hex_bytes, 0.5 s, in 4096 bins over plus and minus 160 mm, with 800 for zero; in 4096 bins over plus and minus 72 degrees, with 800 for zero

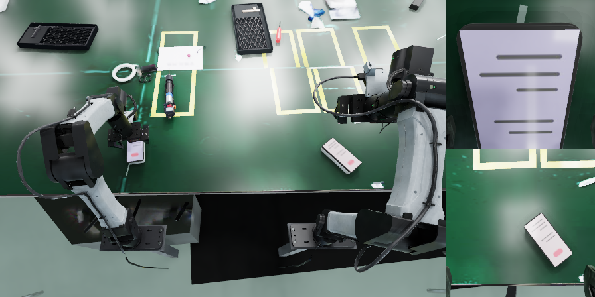R 343 548 389, -2 88 48, 100 1 1, 98. L -359 810 450, 1 100 1, 99 -1 17, 98. Camera 848, -2 89 46, 100 2 0

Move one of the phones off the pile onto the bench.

80080080080080080000080D8068057FF808800000
